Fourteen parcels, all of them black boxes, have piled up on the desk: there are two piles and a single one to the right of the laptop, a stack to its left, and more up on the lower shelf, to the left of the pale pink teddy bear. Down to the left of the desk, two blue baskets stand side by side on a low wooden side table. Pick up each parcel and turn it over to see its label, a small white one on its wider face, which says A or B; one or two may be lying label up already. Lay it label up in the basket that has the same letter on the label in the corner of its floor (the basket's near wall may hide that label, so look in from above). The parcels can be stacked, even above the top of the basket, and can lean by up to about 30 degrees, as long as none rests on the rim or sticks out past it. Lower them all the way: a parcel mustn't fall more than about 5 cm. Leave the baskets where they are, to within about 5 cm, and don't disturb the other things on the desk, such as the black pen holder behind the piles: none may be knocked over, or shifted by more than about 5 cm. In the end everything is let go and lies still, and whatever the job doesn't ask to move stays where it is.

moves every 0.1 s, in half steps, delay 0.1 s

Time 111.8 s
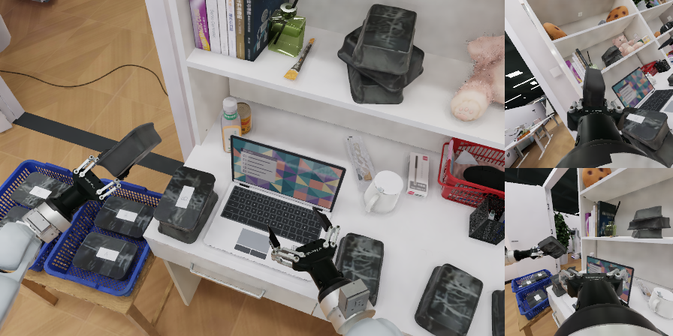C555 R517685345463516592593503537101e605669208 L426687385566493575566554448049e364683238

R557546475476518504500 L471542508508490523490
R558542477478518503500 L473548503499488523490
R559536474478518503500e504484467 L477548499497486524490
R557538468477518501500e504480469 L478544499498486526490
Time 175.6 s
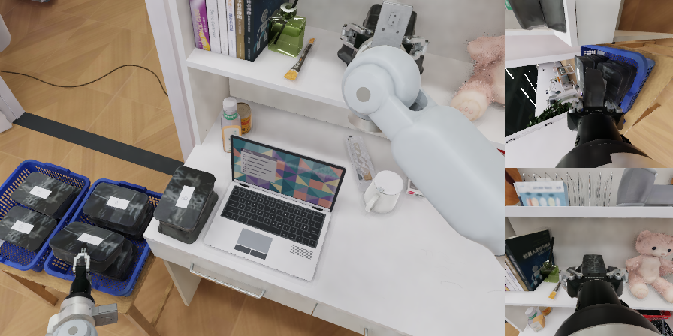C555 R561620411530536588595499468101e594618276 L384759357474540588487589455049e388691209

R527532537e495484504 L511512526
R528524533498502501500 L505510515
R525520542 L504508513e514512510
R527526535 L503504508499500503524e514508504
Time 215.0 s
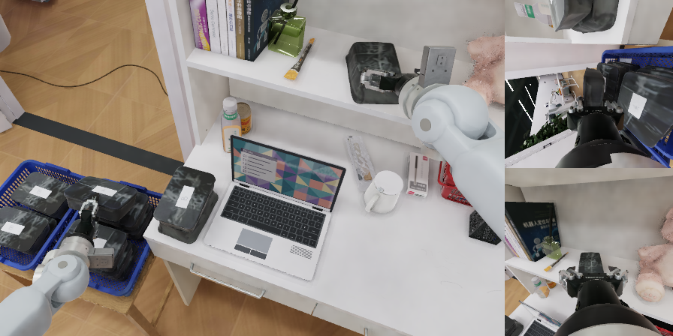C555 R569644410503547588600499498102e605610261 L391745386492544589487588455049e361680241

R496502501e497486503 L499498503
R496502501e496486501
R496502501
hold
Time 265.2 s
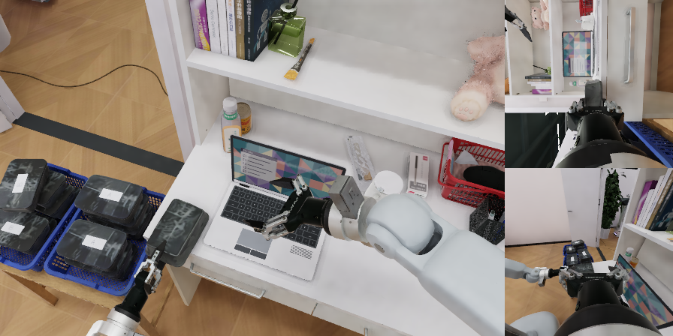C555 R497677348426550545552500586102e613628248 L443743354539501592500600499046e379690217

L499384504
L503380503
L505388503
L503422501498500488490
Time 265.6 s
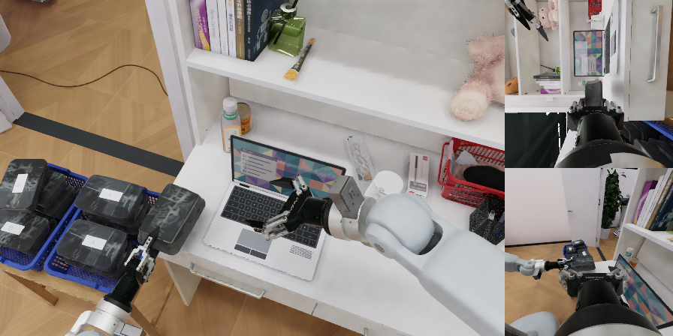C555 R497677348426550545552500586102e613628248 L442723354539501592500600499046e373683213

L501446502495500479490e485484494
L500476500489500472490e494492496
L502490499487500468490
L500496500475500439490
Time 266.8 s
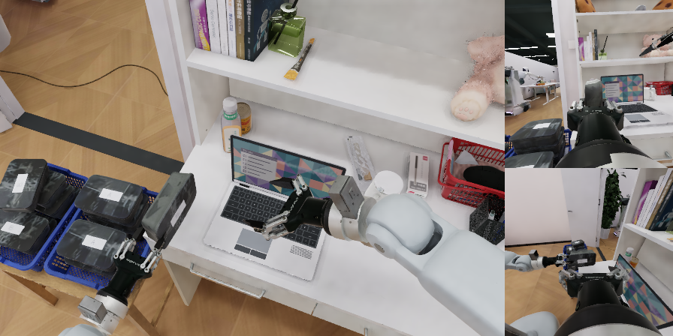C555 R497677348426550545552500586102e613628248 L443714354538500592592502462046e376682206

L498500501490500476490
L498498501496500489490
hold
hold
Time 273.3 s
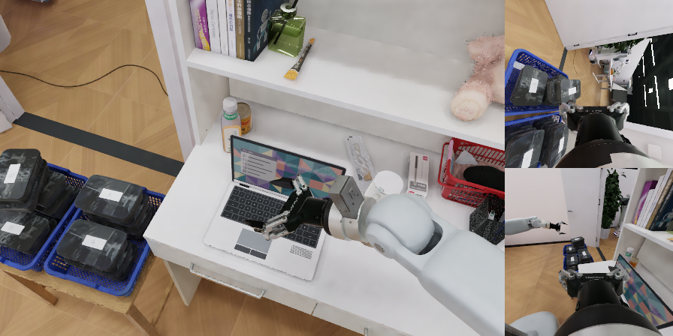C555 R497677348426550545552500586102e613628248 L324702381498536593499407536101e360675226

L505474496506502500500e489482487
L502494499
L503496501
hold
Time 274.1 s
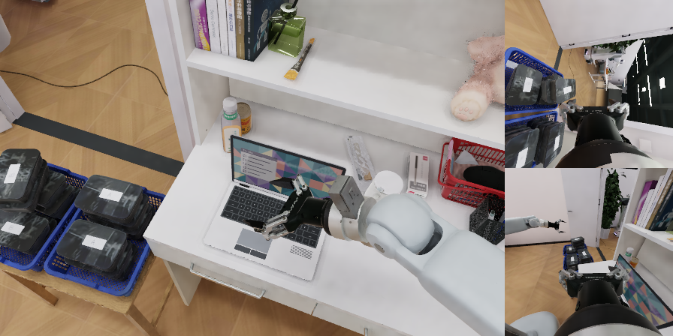C555 R497677348426550545552500586102e613628248 L324697380499532595499405532101e359674223

hold
hold
hold
hold
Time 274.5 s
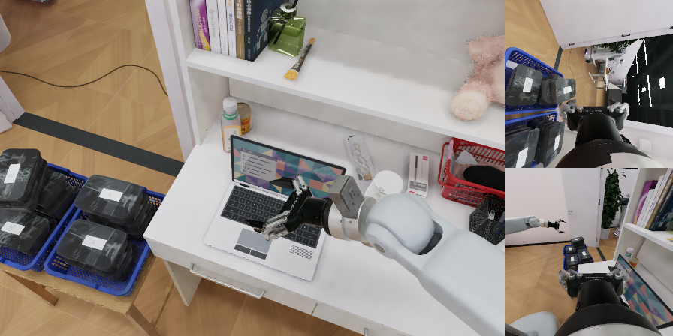C555 R497677348426550545552500586102e613628248 L325697380499532595499405532101e359674223

hold
hold
hold
hold
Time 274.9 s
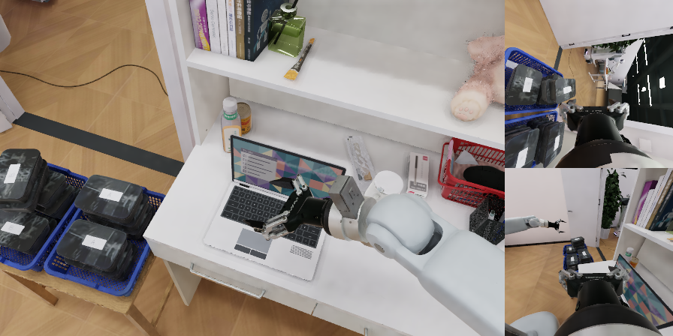C555 R497677348426550545552500586102e613628248 L325697380499532595499405532101e359674223

done
